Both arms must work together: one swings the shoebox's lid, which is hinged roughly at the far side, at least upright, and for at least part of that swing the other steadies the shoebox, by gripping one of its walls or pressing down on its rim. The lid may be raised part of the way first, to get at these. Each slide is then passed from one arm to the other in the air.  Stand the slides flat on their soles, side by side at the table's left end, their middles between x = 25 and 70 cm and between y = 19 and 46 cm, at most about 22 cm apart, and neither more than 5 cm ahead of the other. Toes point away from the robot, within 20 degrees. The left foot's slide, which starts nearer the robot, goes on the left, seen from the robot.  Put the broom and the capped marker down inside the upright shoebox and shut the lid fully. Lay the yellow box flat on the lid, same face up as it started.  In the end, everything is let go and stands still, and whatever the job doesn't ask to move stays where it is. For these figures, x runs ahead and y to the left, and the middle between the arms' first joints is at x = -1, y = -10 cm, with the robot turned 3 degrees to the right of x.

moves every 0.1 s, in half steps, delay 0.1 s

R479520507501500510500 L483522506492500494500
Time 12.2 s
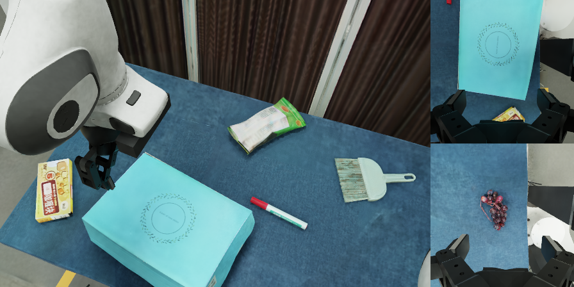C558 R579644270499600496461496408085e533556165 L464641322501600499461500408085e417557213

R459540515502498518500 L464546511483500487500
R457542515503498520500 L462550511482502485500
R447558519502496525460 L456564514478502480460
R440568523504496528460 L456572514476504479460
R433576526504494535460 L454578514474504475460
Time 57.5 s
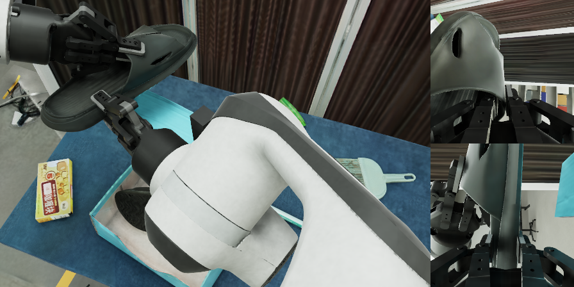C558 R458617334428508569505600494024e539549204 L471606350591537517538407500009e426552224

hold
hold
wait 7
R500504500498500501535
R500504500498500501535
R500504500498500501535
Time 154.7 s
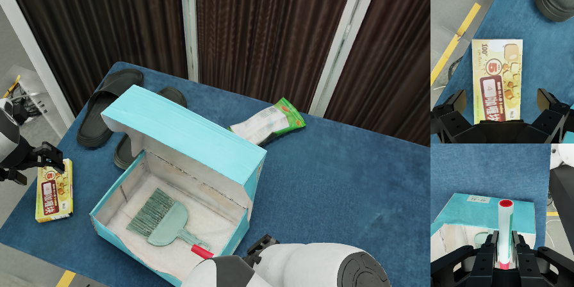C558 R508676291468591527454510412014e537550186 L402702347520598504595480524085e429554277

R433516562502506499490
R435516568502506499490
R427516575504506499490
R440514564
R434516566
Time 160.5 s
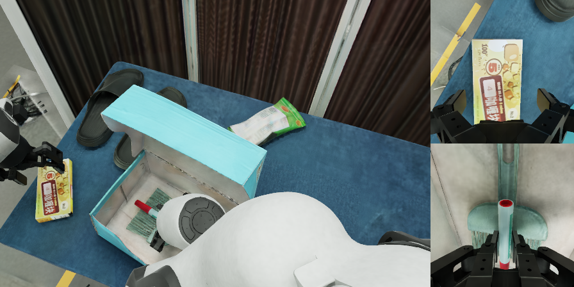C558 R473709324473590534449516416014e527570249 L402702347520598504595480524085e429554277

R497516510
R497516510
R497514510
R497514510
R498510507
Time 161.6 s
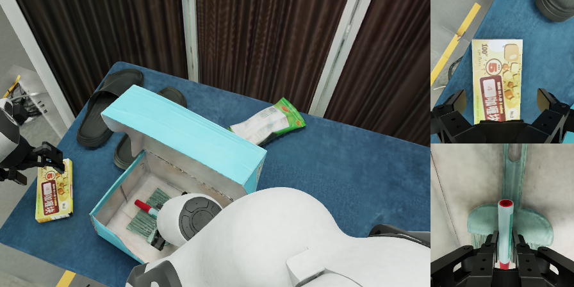C558 R473711326472590534451517415014e526573251 L402702347520598504595480524085e429554277

R501498497500502500518
R501498497500502500517
R501498497499502498508
hold
hold
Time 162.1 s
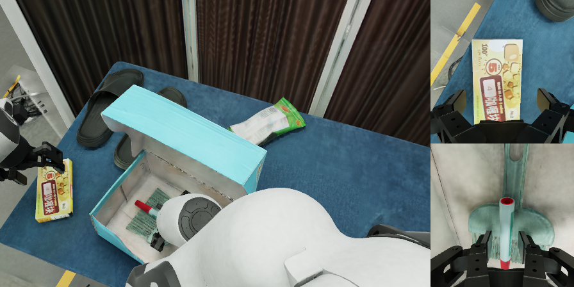C558 R473711326473590535451518415032e526573251 L402702347520598504595480524085e429554277

hold
hold
hold
hold
hold
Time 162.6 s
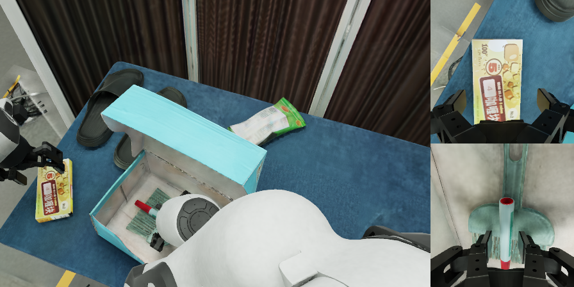C558 R473711326473590535450518415032e525572250 L402702347520598504595480524085e429554277

R497468491
R495438487
R491402480
R493378473
R492366465
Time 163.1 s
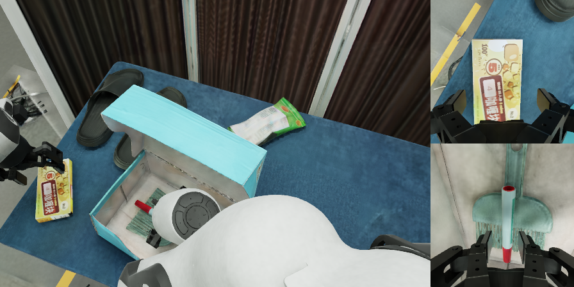C558 R471702326473590535450518415032e526567244 L402702347520598504595480524085e429554277

R494364460
R499386460
R502408463
R495412463499506503500
R487408464502512506500
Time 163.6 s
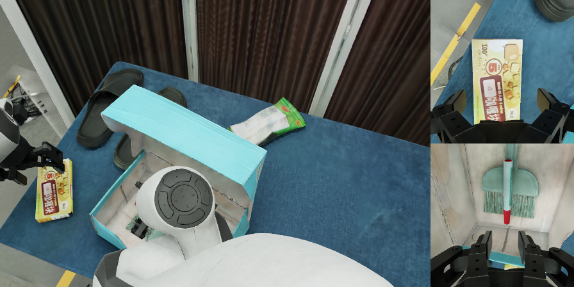C558 R469681323473589536450518416032e530557228 L402702347520598504595480524085e429554277

R478388461505516509500
R473370459507520508500
R481354464508522510467
R492346471510524511467
R516348490509524514472
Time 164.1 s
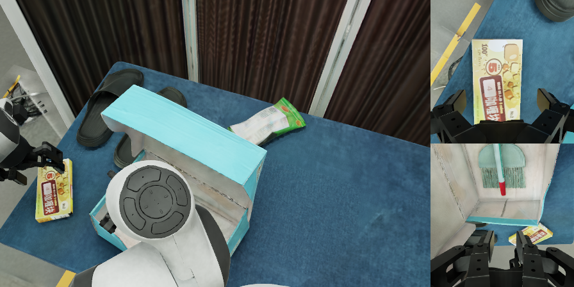C558 R461659318470586542439517423023e535551213 L402702347520598504595480524085e429554277

R534352505509524514482
R556368525508522516491
R573378544506520517500
R581406554505514515500
R578430559504508511500
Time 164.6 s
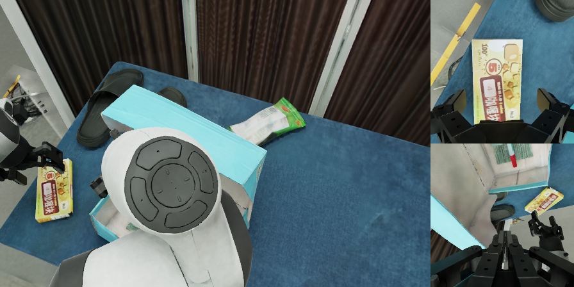C558 R469630323467578553424511435001e543549197 L402702347520598504595480524085e429554277

R571450557503502509499
R546472541502498506499
R544480542502496506499
R550482544502496506499
R560480555503494508499
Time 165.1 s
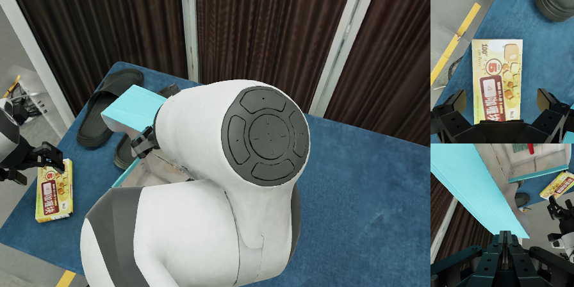C558 R481623332463575555421506439001e547549196 L402702347520598504595480524085e429554277

R548486547501494504499
R552492551501494504499
R555498555501492504499
R563504563501490504499
R551506554503492501499
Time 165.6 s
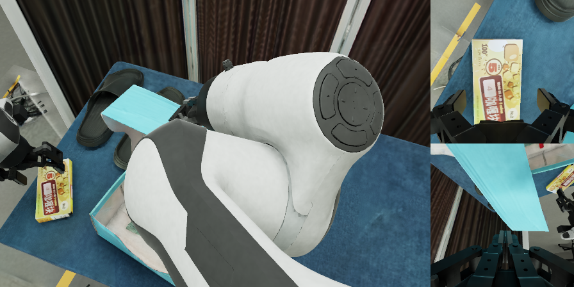C558 R492620338458572555421501438001e549549198 L402702347520598504595480524085e429554277

R554512557503490501499
R554518557503488501499
R564524562503486501499
R553520553504488499499
R554530551504486499499
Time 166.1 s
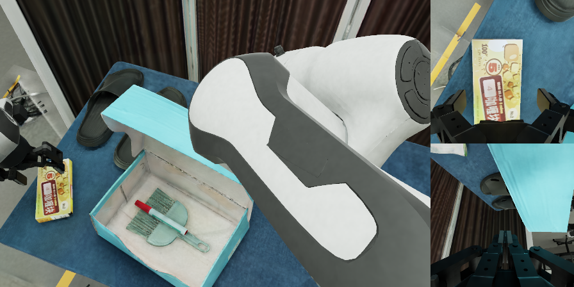C558 R504622346452570553424497435001e550549203 L402702347520598504595480524085e429554277

R555540548504484499499
R564550549504480499499
R553542543503484497499
R551554535502482495499
R547566526504480494499
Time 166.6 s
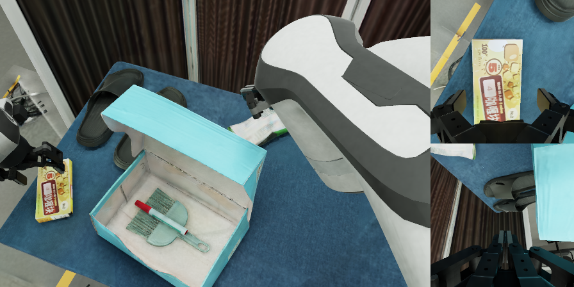C558 R514629351446569549429495429001e548550210 L402702347520598504595480524085e429554277

R552580520504476494499
R545566520502480495499
R538566512502480493499
R528562507504482492499
R522562503504482492499
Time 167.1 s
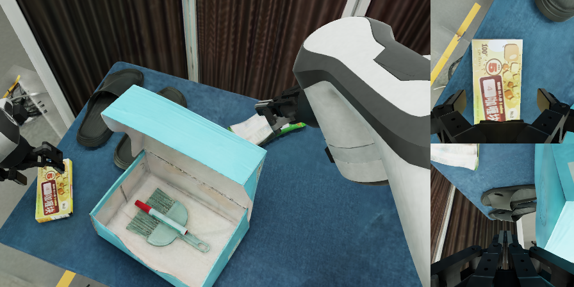C558 R520640351442569543437496422001e546551217 L402702347520598504595480524085e429554277

R521558499504482492499
R523554498502484493499
R522540501502488495499
R520534502502490495499
R518530502503490497499
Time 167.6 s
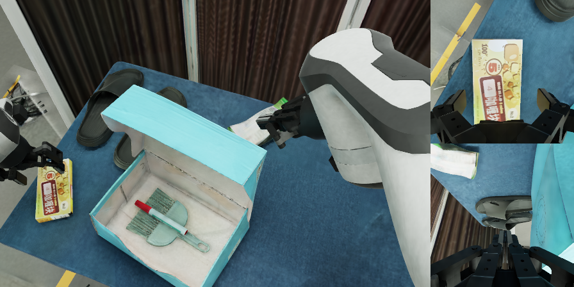C558 R522648350440570539444498417001e544552221 L402702347520598504595480524085e429554277

R517530500503490497499
R517530500503492497499
R518532498502492495499
R518532498501492496499
R516528497501492497499
